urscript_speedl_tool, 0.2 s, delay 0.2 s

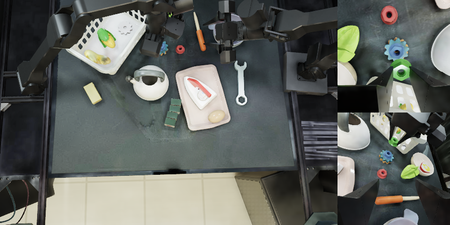R 120 831 430, -79 58 21, -7 -42 90, 54. L -43 875 439, -2 100 1, -26 0 -97, 20. Camera 961, 0 98 20, 100 0 0

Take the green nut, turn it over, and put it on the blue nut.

speedl(in_tool([0.000, 0.000, 0.000, 0.00, 0.00, 0.00]), a=5) # right
rq_move(95) # right
speedl(in_tool([0.022, -0.007, 0.028, 0.00, 0.00, 0.00]), a=5) # left
rq_move(255) # left
